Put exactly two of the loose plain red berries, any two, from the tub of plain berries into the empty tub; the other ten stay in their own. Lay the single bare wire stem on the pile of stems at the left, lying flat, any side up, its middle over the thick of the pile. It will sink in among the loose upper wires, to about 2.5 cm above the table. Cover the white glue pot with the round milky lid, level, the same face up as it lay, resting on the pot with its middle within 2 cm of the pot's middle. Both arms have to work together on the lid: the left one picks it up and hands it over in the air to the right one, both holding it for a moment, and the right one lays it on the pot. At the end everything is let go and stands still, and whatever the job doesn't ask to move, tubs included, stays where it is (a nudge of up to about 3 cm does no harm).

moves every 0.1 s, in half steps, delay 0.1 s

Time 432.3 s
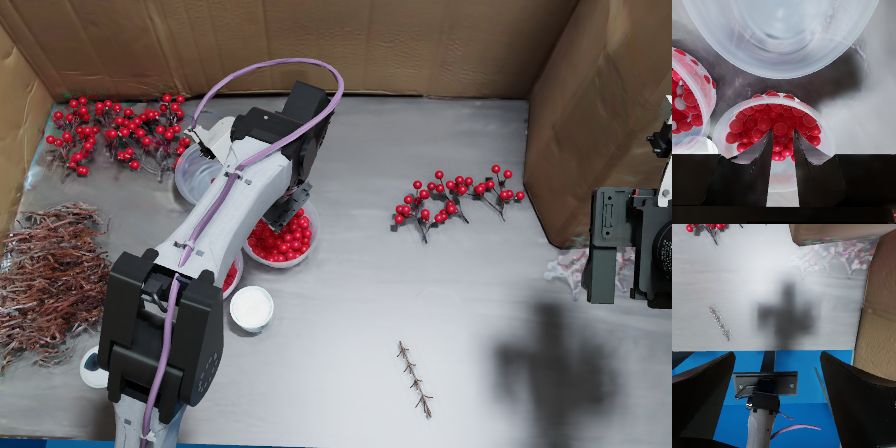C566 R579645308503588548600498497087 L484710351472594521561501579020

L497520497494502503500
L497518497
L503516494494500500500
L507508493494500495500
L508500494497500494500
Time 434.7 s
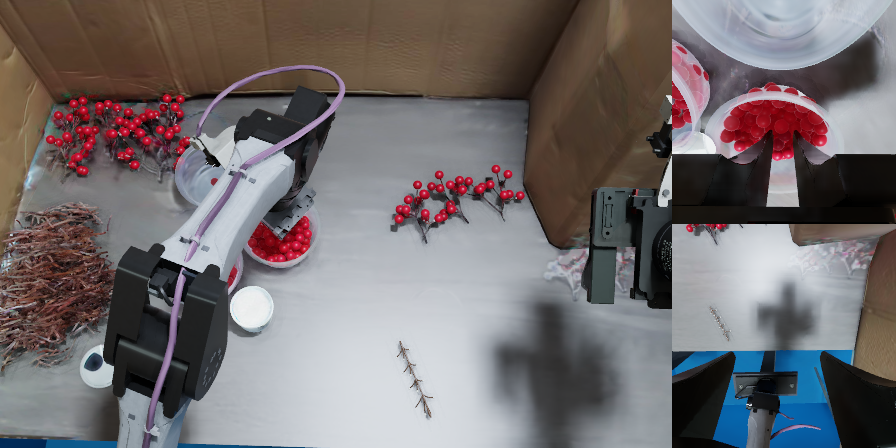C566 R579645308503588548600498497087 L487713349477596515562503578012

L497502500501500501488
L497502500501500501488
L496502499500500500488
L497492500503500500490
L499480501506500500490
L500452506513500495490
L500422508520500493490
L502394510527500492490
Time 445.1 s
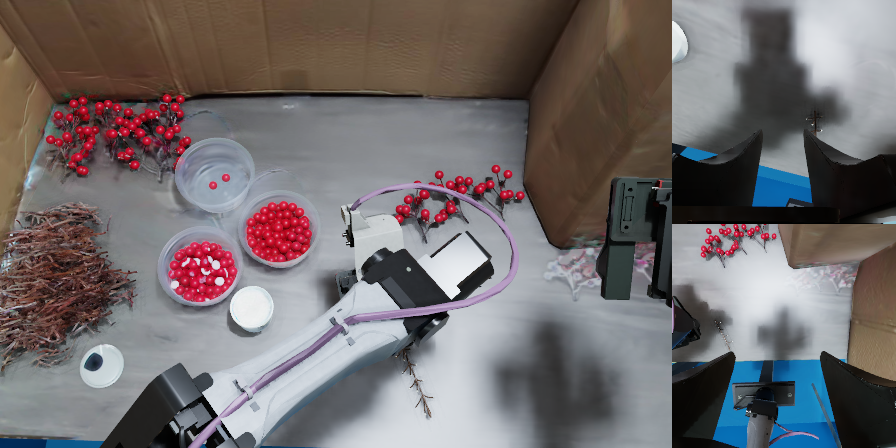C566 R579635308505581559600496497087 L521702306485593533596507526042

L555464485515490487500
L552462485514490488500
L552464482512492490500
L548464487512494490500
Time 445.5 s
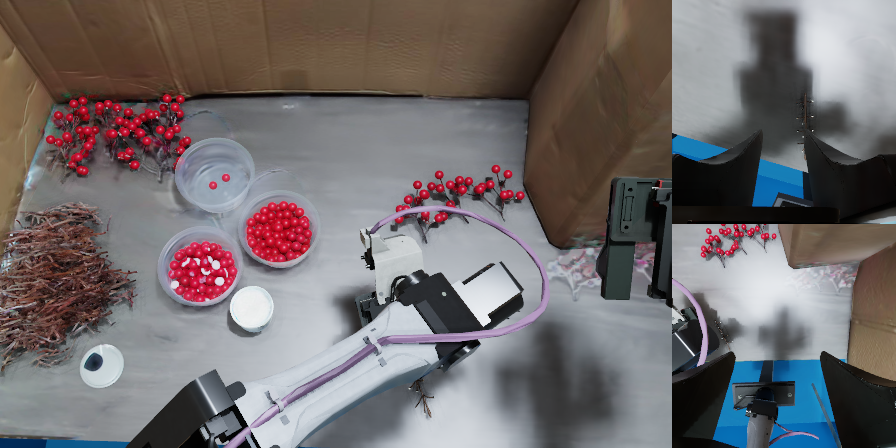C566 R579635308505581559600496497087 L527704300483593533596507529042

L541466494514494488500
L537468498514494488500
L535470497514496488500
L535470497514496488500
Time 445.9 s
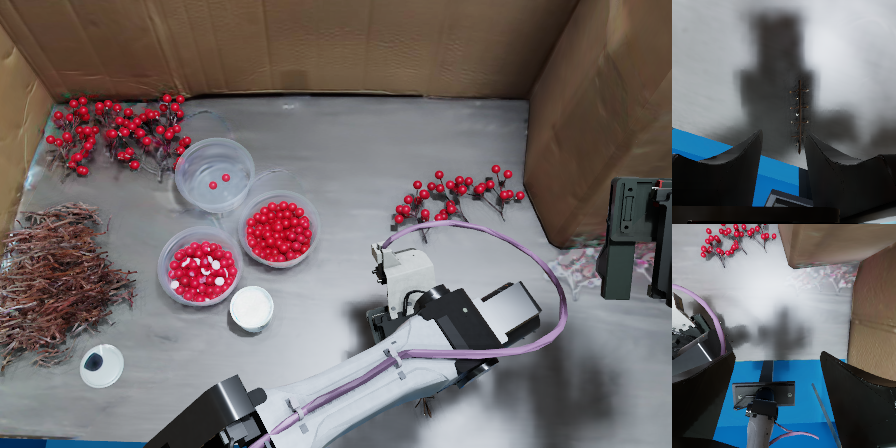C566 R579635308505581559600496497087 L529705298482593532595508531042

L534468498512498490500
L533470500512498490500
L534472501512498490500
L533466503512498487500
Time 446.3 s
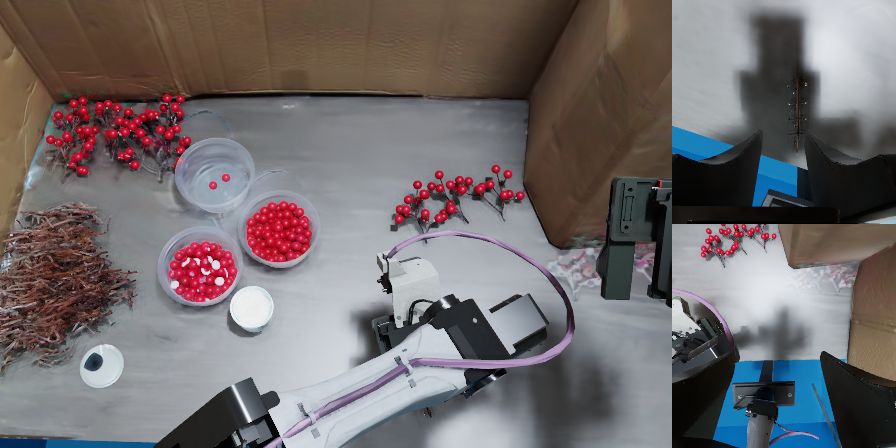C566 R579635308505581559600496497087 L530707296481593532595508531042

L530462506512498487500
L527460509512498487500
L527460509512500487500
L527460509512500487500
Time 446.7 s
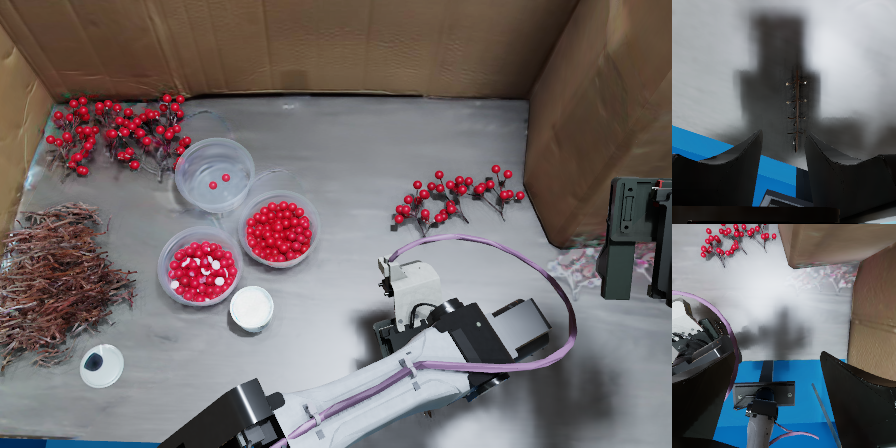C566 R579635308505581559600496497087 L531708295481593532594508532042

L526460507512500490500
L524462509511500488500
L515468508508500491500
L506478505505500494500
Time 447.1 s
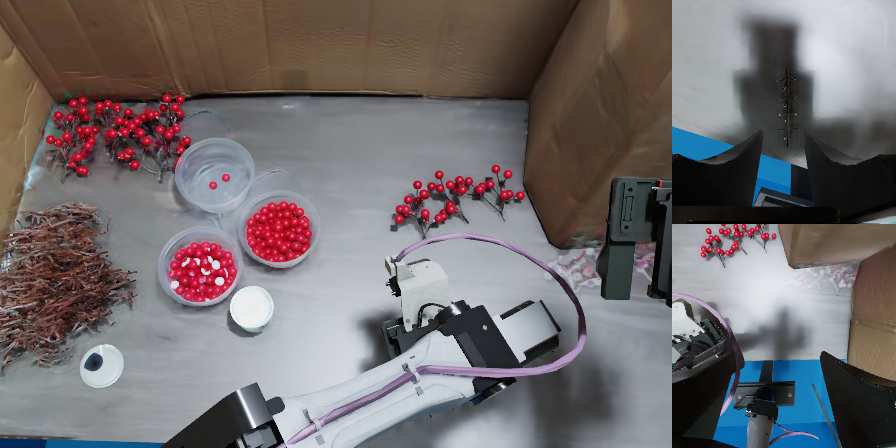C566 R579635308505581559600496497087 L533706296484592535595505532042

L504478504505500494500
L504482504504500496500
L504488501
L501496499
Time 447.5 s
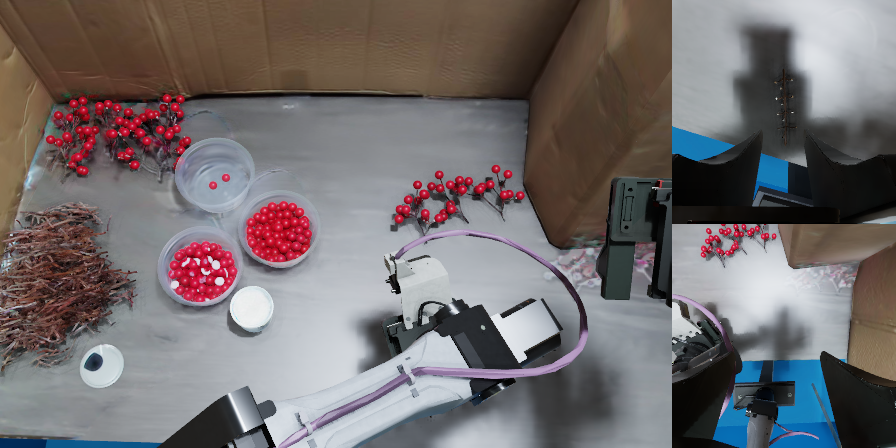C566 R579635308505581559600496497087 L534703297486592537595502532042

hold
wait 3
L499522489499498501500
L500544479499494501500
L497562473499494501500
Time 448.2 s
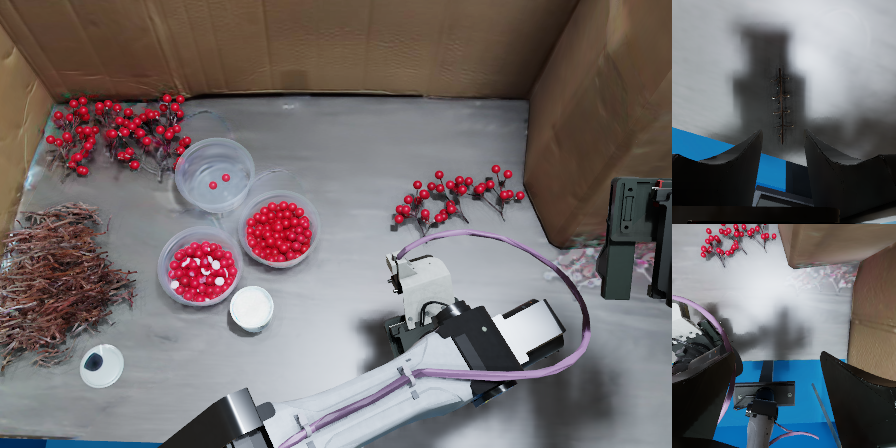C566 R579635308505581559600496497087 L536703296488592538595499533042

L489574474496492504500
L484570482496494507500
L483568489495496509500
L481568491495498512500
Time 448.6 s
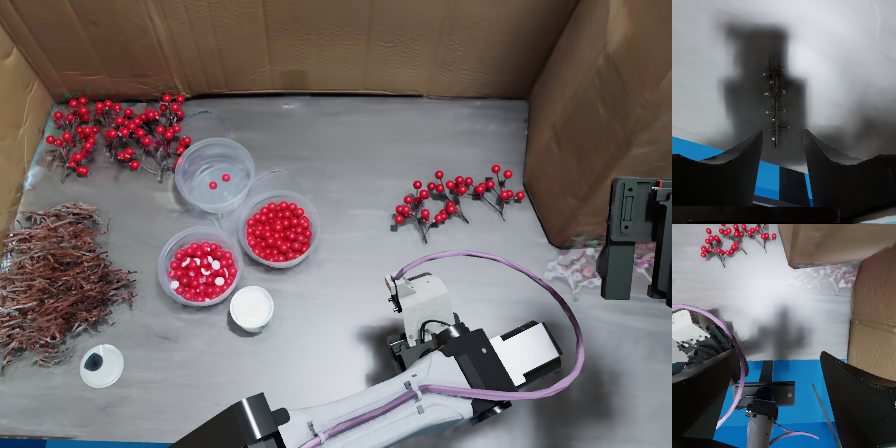C566 R579635308505581559600496497087 L537710294490592539594496535042

L480570490495498512500
L477564490494500513500
L475556488492500515500
L477548490492500515500
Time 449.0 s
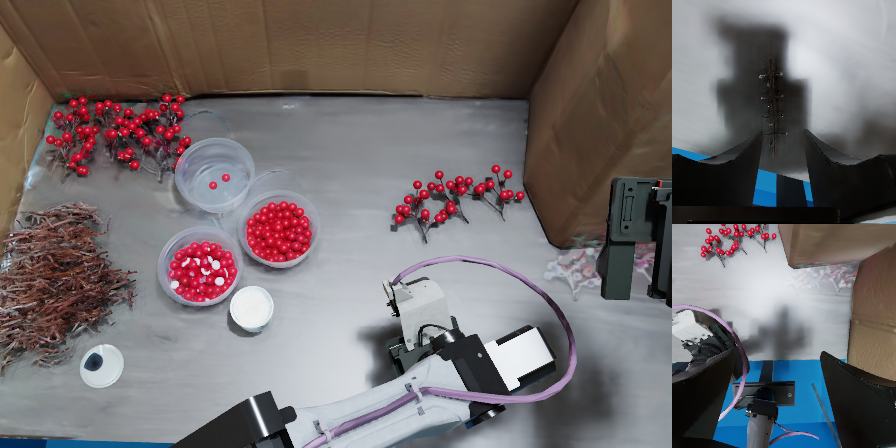C566 R579635308505581559600496497087 L537713294490591539593495535042

L477546490494500513500
L477546490494500513500
L477546490494500513500
L483536492495500512460
L490520496496500507460
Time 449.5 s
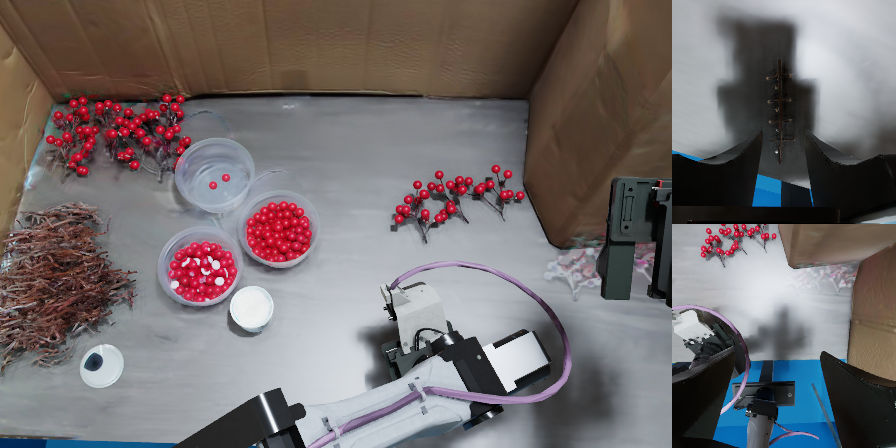C566 R579635308505581559600496497087 L535718293486592537594500535022

L496506499499500501477
L496506499499500501495
L494506497
L494506497
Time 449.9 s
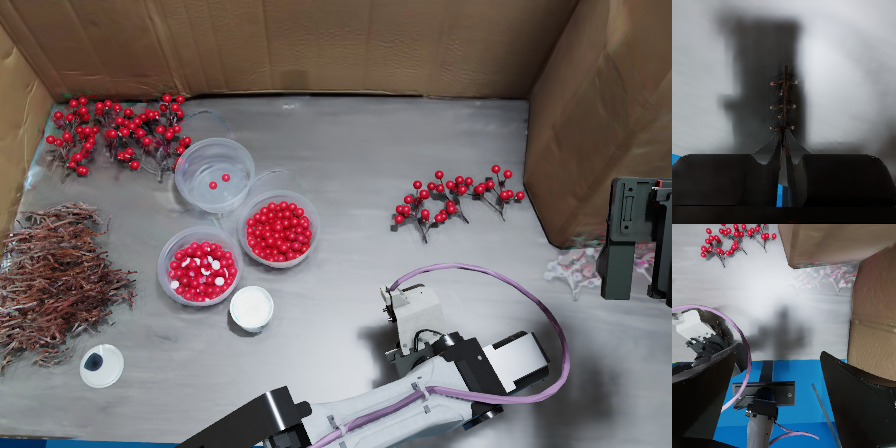C566 R579635308505581559600496497087 L535718293486592537593500535004

L497496497500500500496
L500486500500500497496
L501464501503500494496
L506442503502500491496
L506418503504500490496
L517392508506500487496
L530370514509500481496
L536364517510500477496
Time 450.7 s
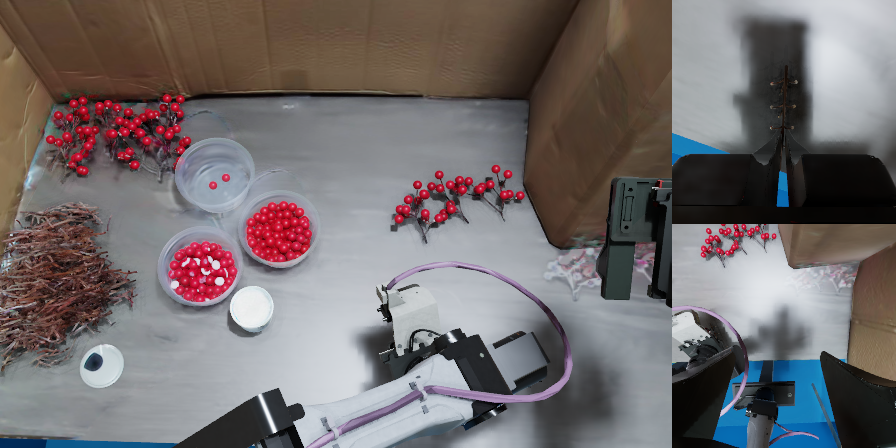C566 R579635308505581559600496497087 L532711292481592535593506535004

L532394516509500478496
L528424514509500481496
L520446510506500484496
L517450508505500486496
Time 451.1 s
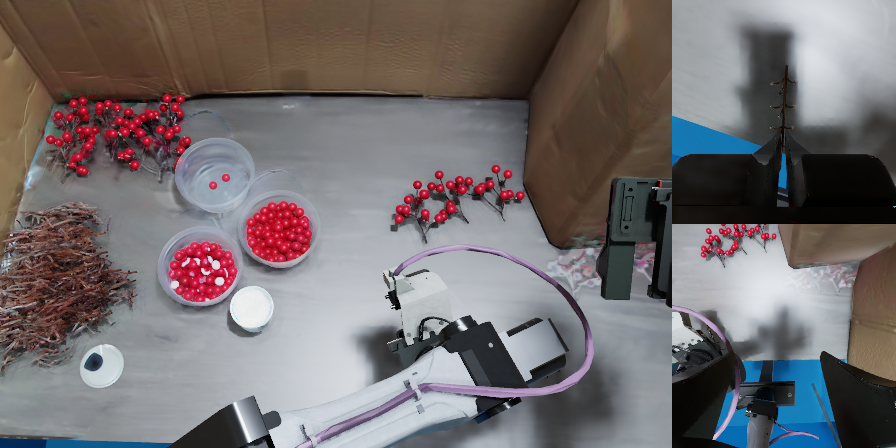C566 R579635308505581559600496497087 L534704292484592536593503535004

L519450509505500486496
L519450509506500484496
L516458506506500487496
L510470504504500490496
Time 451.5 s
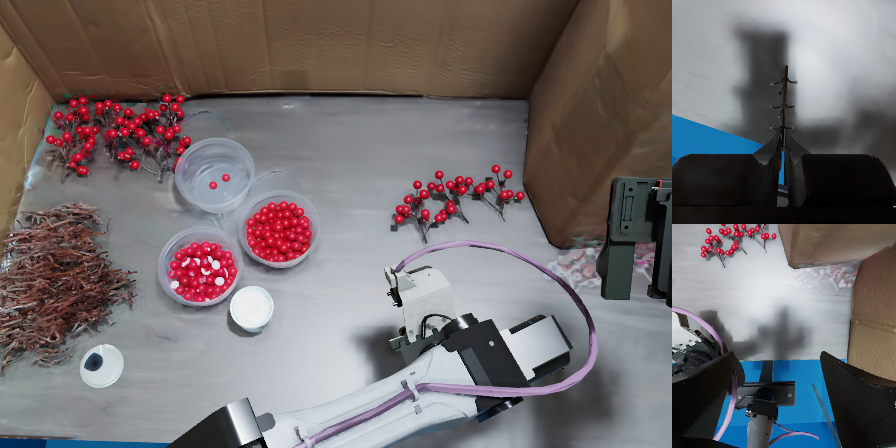C566 R579635308505581559600496497087 L535700293487592538593498535004

L506486503
hold
hold
hold
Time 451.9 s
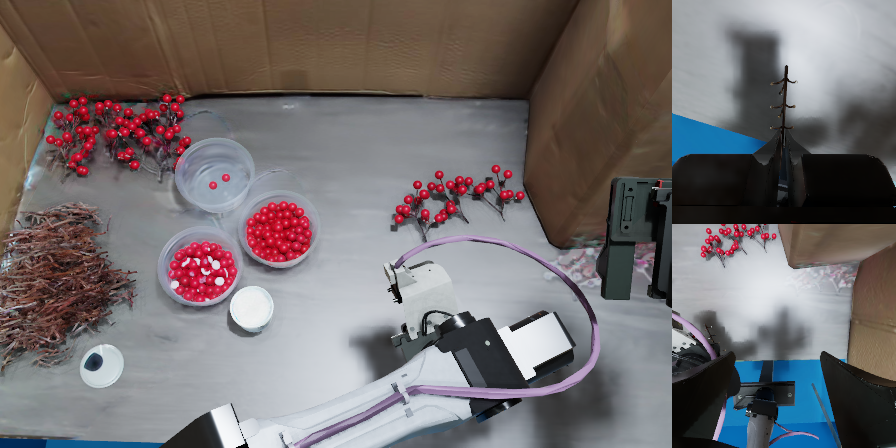C566 R579635308505581559600496497087 L536697293489592539593496535004

L473498505
L444496511499502501496
L417496516
L403498523497504506496
L402504521498506509496
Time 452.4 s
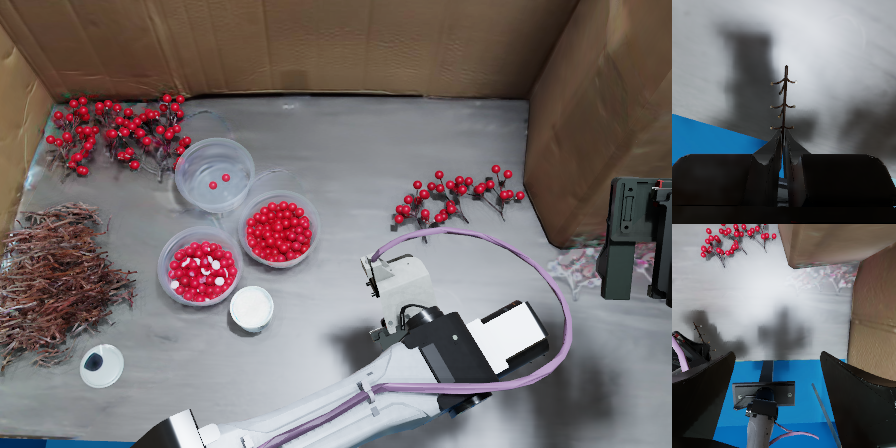C566 R579635308505581559600496497087 L527694296492591540593493536004

L403508517496508510496
L404510516495510509496
L404510516495510509496
L404510513495510509496
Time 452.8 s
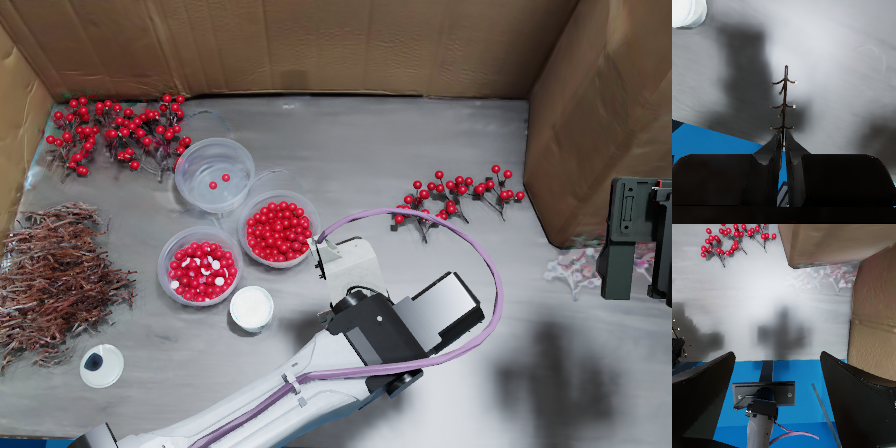C566 R579635308505581559600496497087 L513692300491591540594493535004

L406510511495510509496
L406512511495510509496
L407512513493510507496
L406514511492512509496
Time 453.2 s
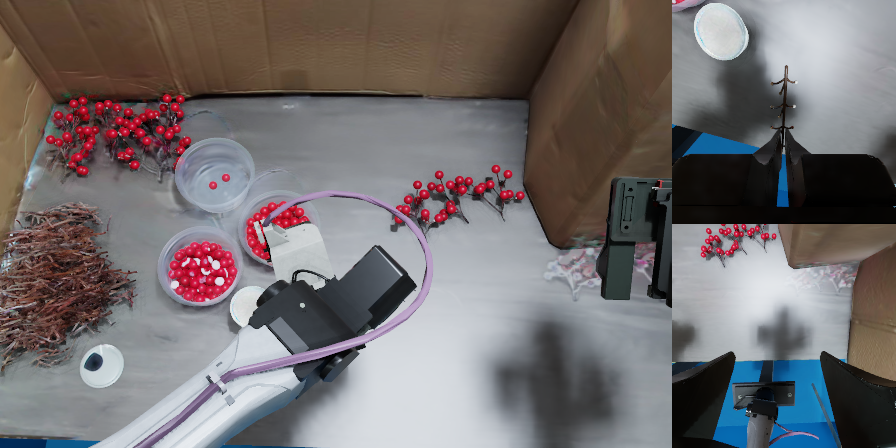C566 R579635308505581559600496497087 L498690304491591541594494534004

L407516510492512509496
L408518508492514509496
L410520510493514507496
L411520508492514506496
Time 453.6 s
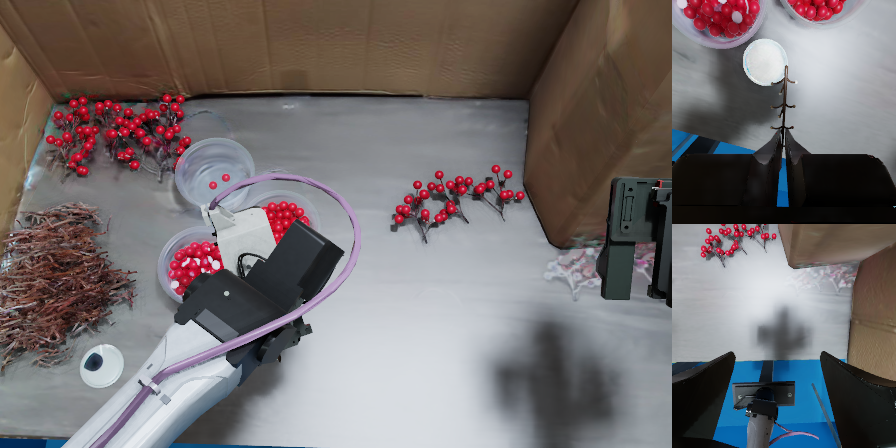C566 R579635308505581559600496497087 L484689308491591541594495532004

L411522505490514508496
L413524507490514508496
L414524505490514505496
L414526505490514505496
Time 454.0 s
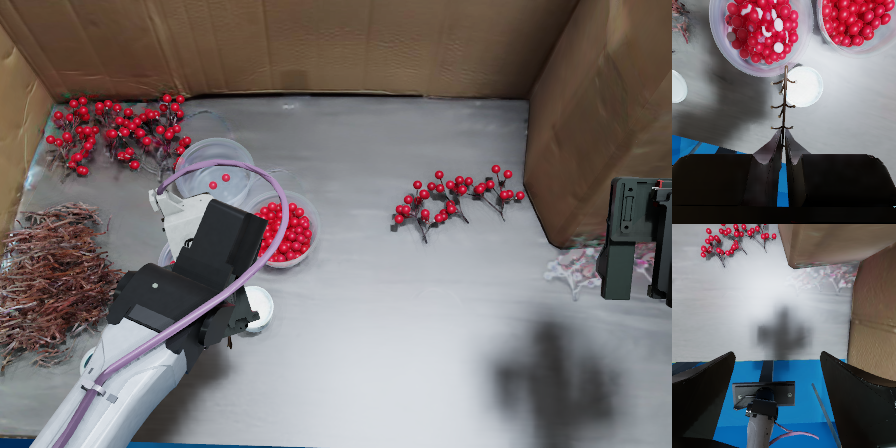C566 R579635308505581559600496497087 L469689311490591541595496531004

L417526505490514505496
L418526506492516503496
L420528505490516502496
L420530505490516502496
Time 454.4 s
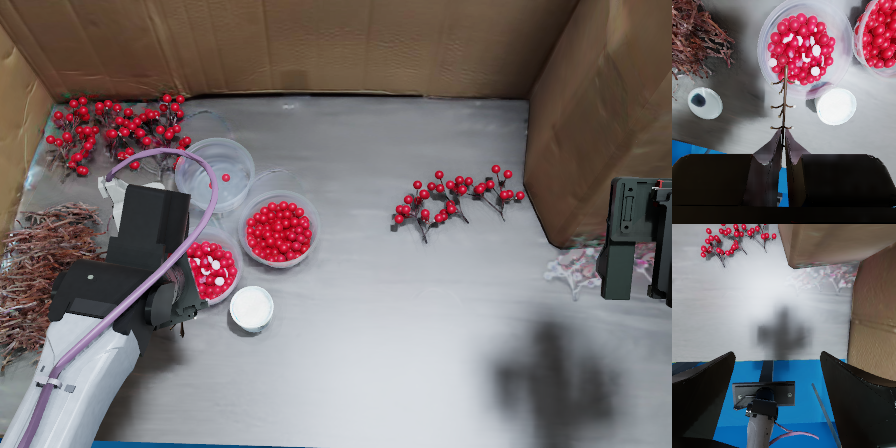C566 R579635308505581559600496497087 L454689315489591541595497530004

L421532506490516502496
L424536509489516501496
L424540512489516501497
L423536516492516500497
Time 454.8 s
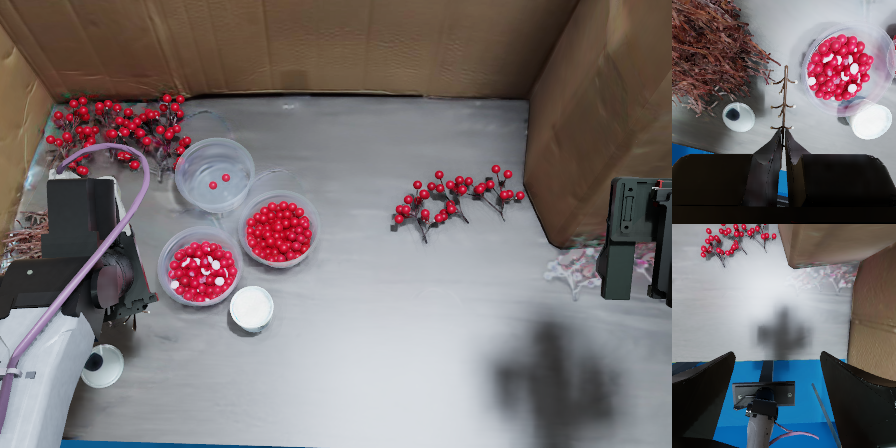C566 R579635308505581559600496497087 L440692316489591539596500528004

L422528520494516500496
L423522525496514499497
L422518529499514499496
L421520528499514499497
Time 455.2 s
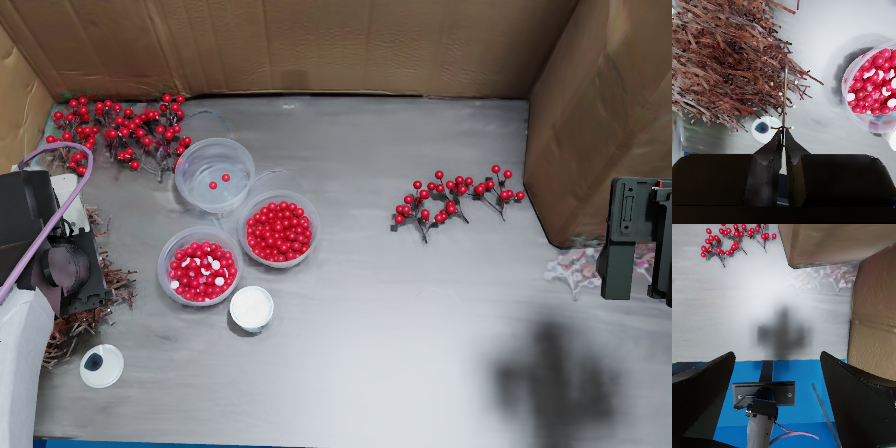C566 R579635308505581559600496497087 L426694319489592538597501526004

L421522528499514499497
L422528526497514497497
L429532524497514497497
L450530519500512497497
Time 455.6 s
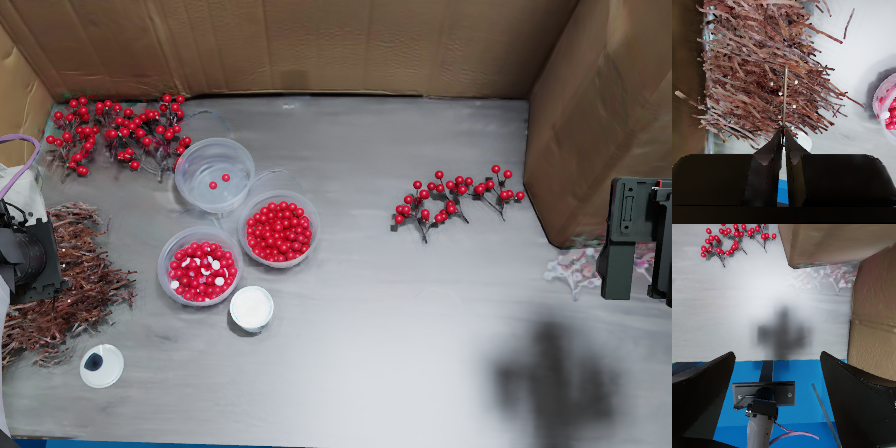C566 R579635308505581559600496497087 L413696322490592537597502523004

L467538516500510497497
L478542515500508497497
L479550511498506496497
L489542503497504494497
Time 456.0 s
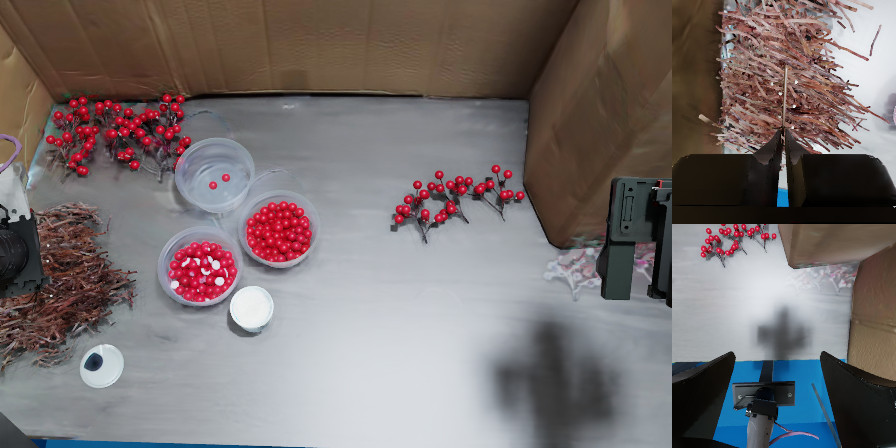C566 R579635308505581559600496497087 L408699325490591539598503520004

L496544496495504493497
L501546496495504493497
L502552491494502492497
L506560484490502491497
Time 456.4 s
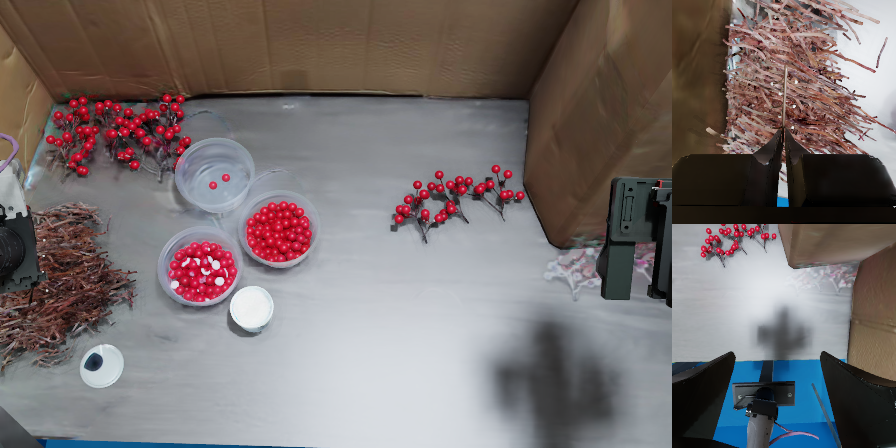C566 R579635308505581559600496497087 L406700327489590541598503519004

L508560483490502491497
L506560484491502492497
L506556484491502492497
L506550484491500492497
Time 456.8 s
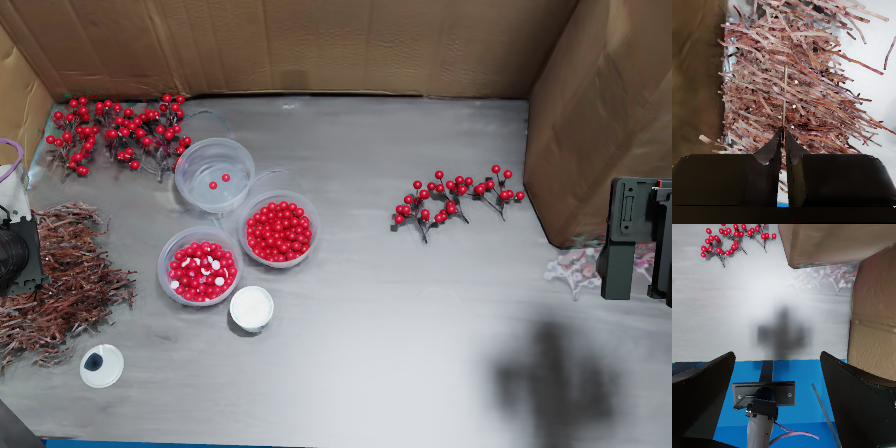C566 R579635308505581559600496497087 L406703327489591541598503519004

L506546484491500492497
L506542484491500492497
L508542483491500492497
L506542484491500492497
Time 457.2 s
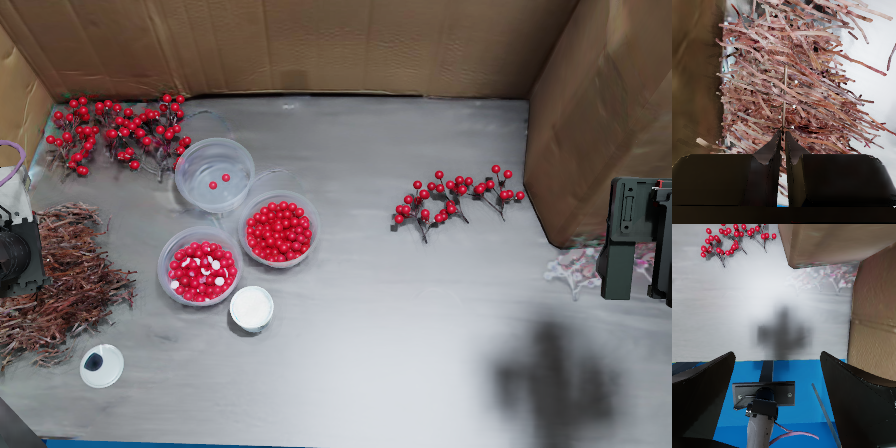C566 R579635308505581559600496497087 L406704327489591541598503519004

L506542484491500492497
L506534487493500493497
L504518493
L501504499
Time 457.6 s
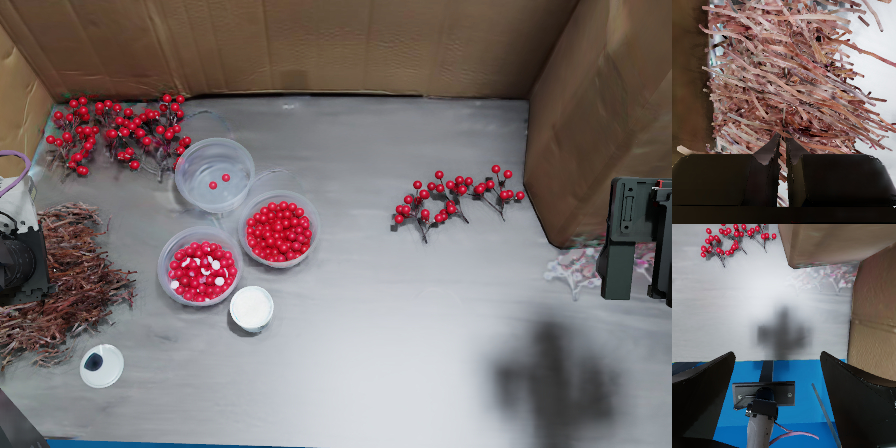C566 R579635308505581559600496497087 L407709324492593537598501519004

hold
L500500500500502500531
L500500500500502500531
L500500500500500500521
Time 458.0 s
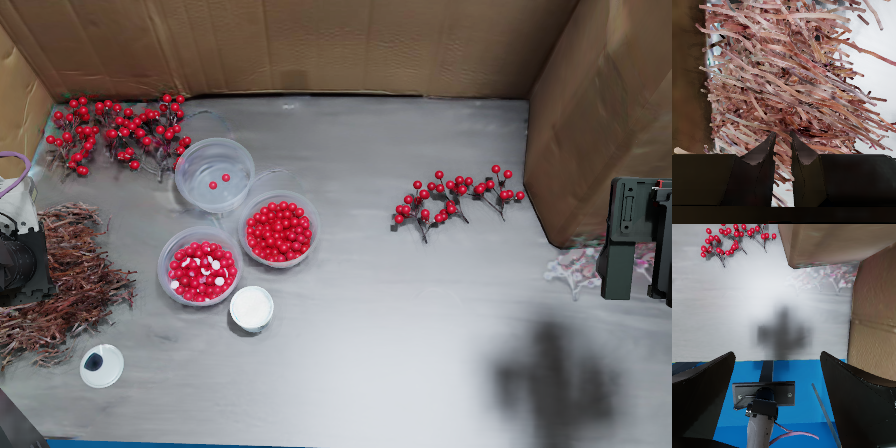C566 R579635308505581559600496497087 L407709325493592537598500519033

hold
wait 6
L500468500
L500436500
L508420494504494501505
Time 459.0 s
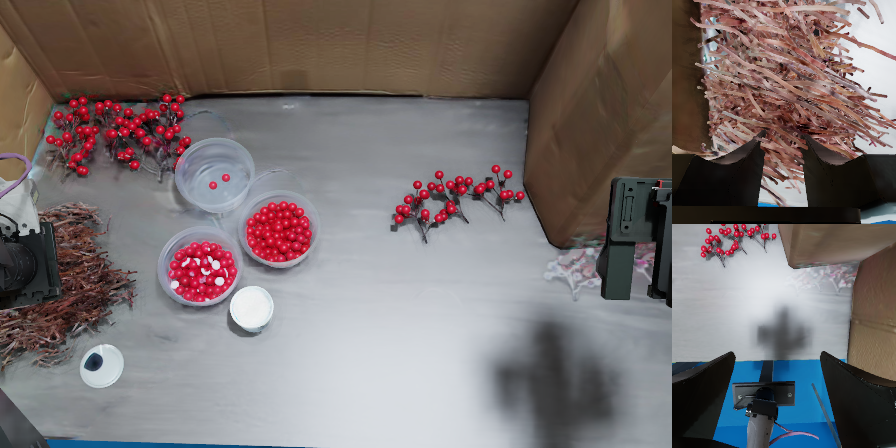C566 R579635308505581559600496497087 L409709321496595532598498519034

L511410497516486506505
L527428479517472505515
L538454464516460504512
L547486448510452501517
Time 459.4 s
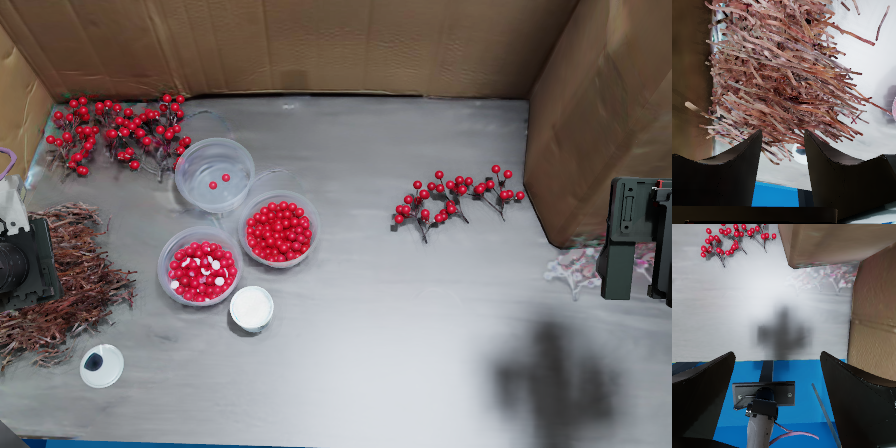C566 R579635308505581559600496497087 L412699318491592539596497528050

L550500448508452500511
L534496463507462501506
L526494472509464502512
L522494476509464502512
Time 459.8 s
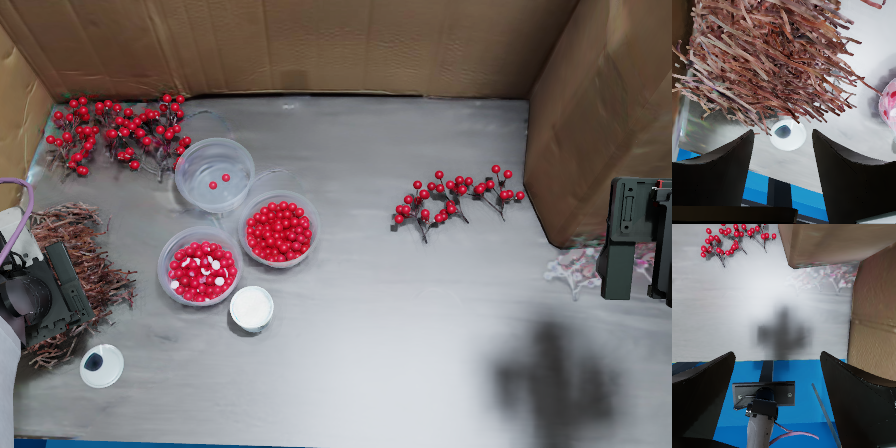C566 R579635308505581559600496497087 L419701311485591538589495546065

L524496473507466501507
L515492484507472504500
L511496488506480505500
L507498490506486505500
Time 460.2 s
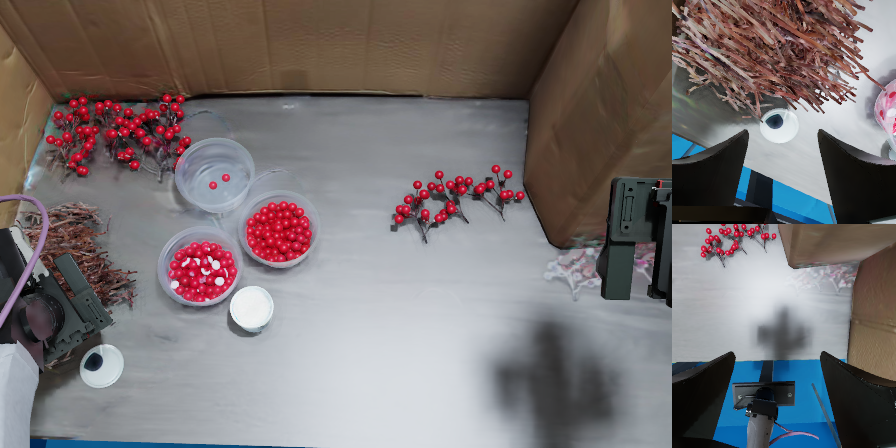C566 R579635308505581559600496497087 L422702307481591538582493557072

L508500488504490504500
L508498491503492506500
L508500494503492506500
L507500493505494507500
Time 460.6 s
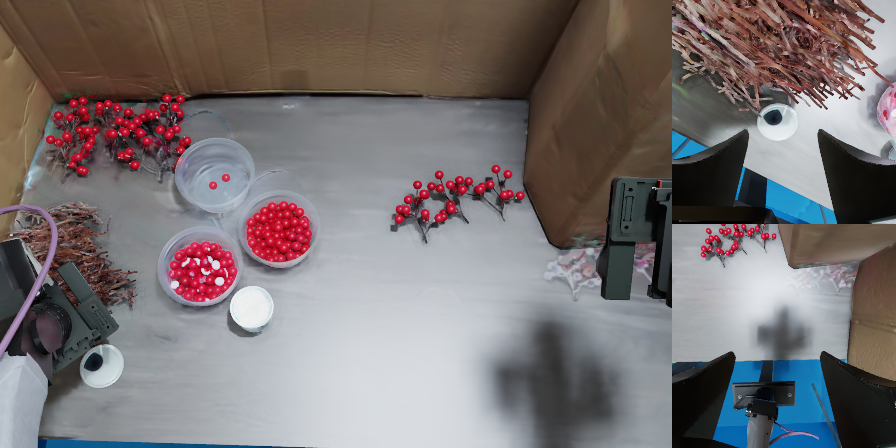C566 R579635308505581559600496497087 L424704305480591537580493560072

L504498493505494507500
L503492497505496507500
L500490500503496506500
L499488501503496506500
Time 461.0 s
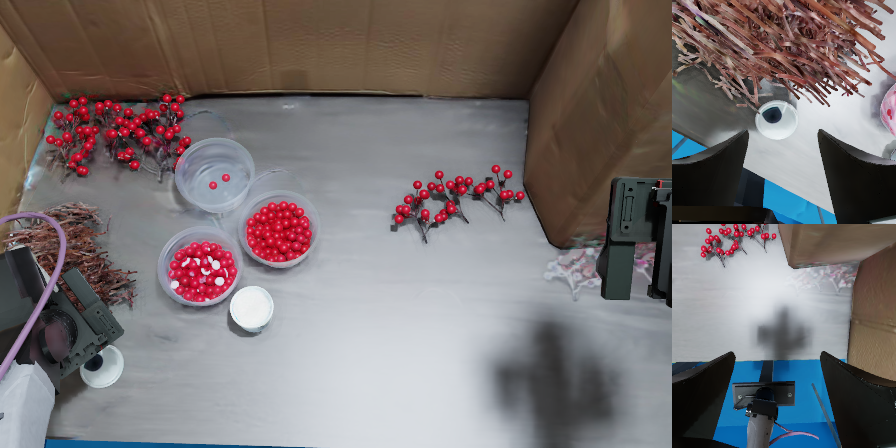C566 R579635308505581559600496497087 L424706304480591537579493561072

L499488501503498506500
L499488501503498506500
L499488501503498506500
L499490501
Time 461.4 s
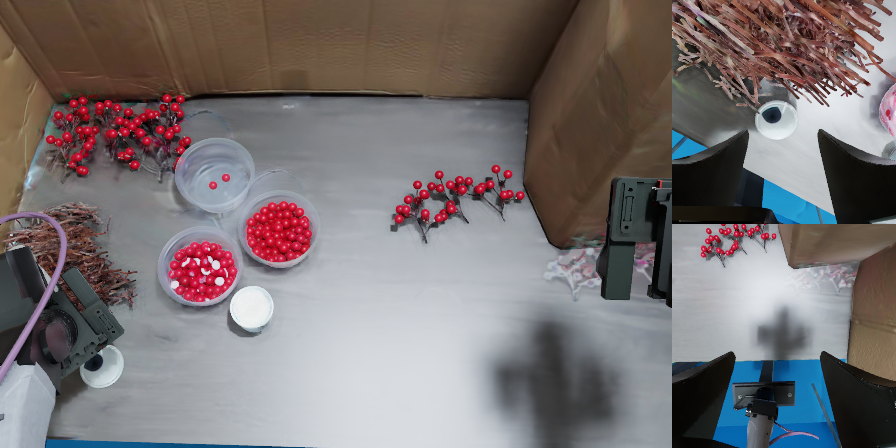C566 R579635308505581559600496497087 L424705304478590538578493562072

L500494500
hold
hold
hold
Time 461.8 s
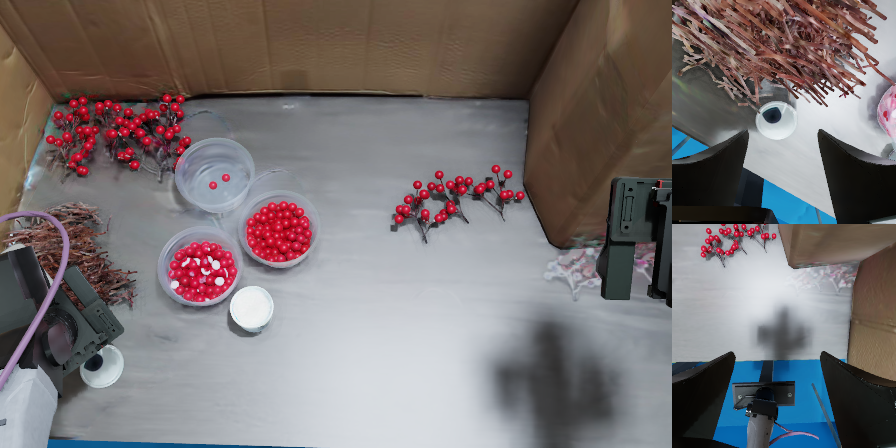C566 R579635308505581559600496497087 L424704304477589538578494562072

hold
L498528496488500495500
L497558492474500490500
L499574486468500487500
L501570487470502489500
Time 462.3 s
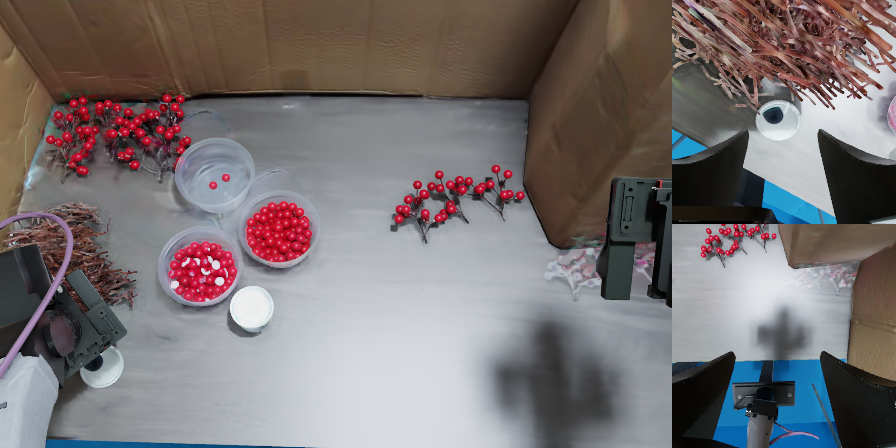C566 R579635308505581559600496497087 L425712302481594528578497563072

L501552493481502494500
L498550496486502495500
L496532499493502496500
L497522494494500497500
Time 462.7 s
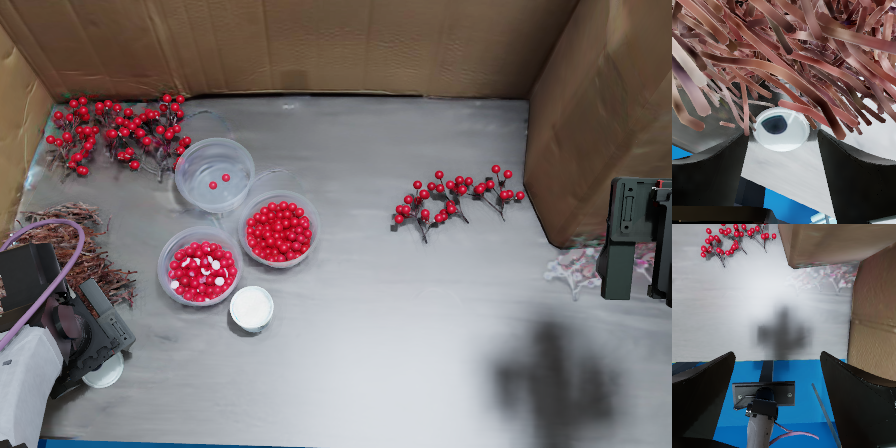C566 R579635308505581559600496497087 L425718302484596521578500563072

L500518494494502497500
L500520494494502497500
L500520494494502497495
L500518494494502497495
L498518493494502497495
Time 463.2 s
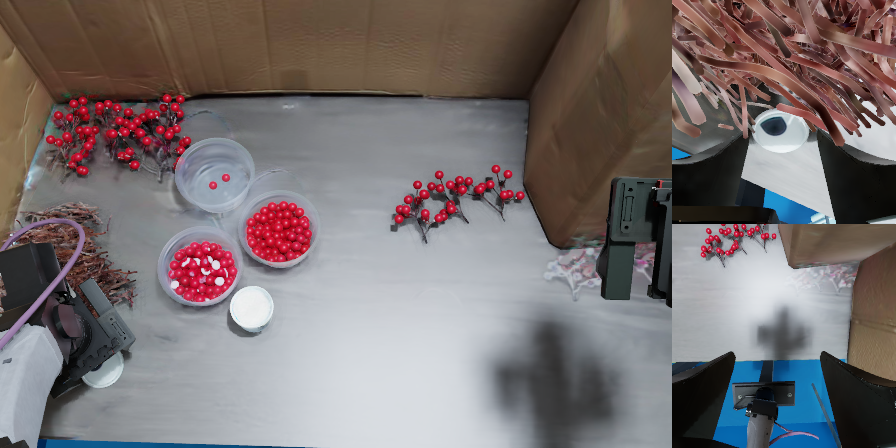C566 R579635308505581559600496497087 L425718302484596521578500563068

L500518492494502497495
L500518492494502497495
L501518490493500496495
L501520490493500496495
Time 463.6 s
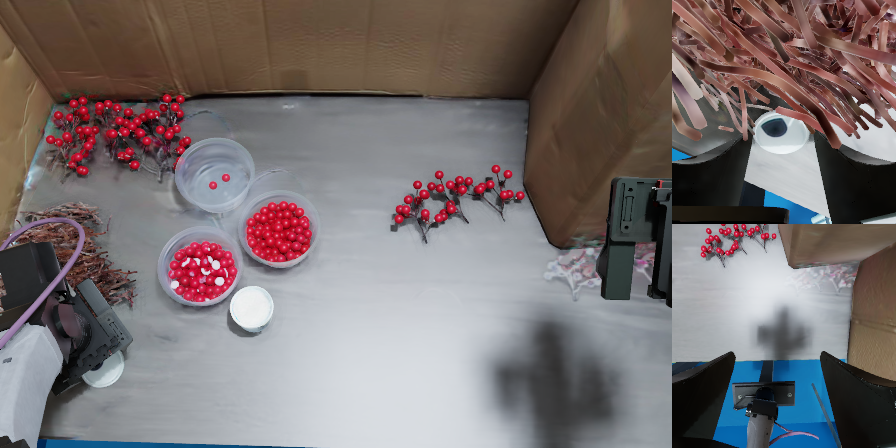C566 R579635308505581559600496497087 L425718302483596521578500563063

L501518490493500496495
L502518489493500496495
L502518489493500496495
L502518489493500496495
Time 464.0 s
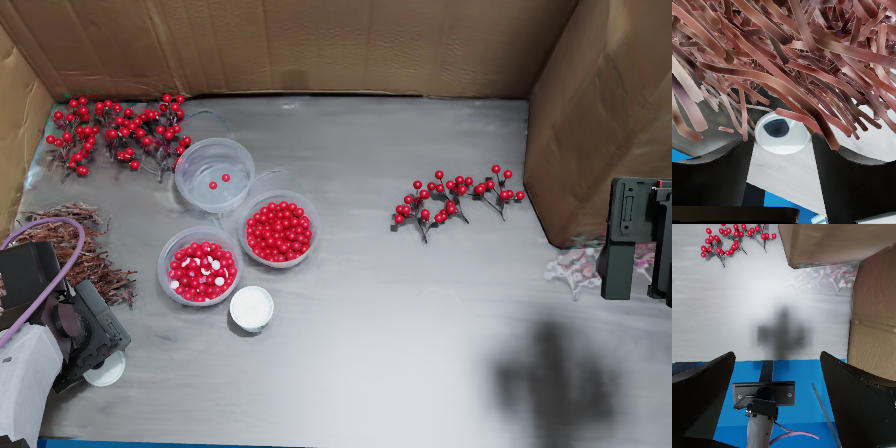C566 R579635308505581559600496497087 L425718302483596521578500563059

L502518489493500496495
L501508493497500497508
L499498499501500501500
L495470506514502505500
